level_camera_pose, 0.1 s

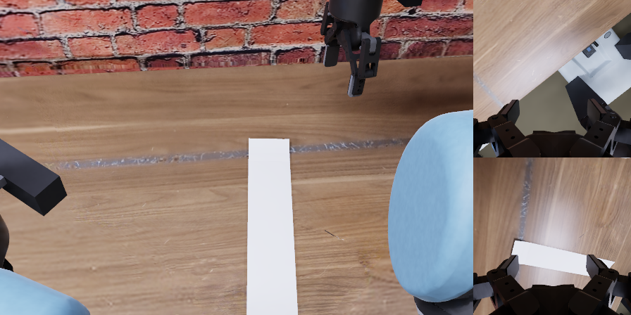R 167 568 638, -3 98 -18, 28 -16 -95, 85. L -217 482 211, 0 100 -2, 82 -2 -57, 85. Camera 799, 0 77 64, 100 0 0
R542642409497598482528484405085 L446620303500600498582498443085

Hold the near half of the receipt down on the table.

R529661421498597478514478403085
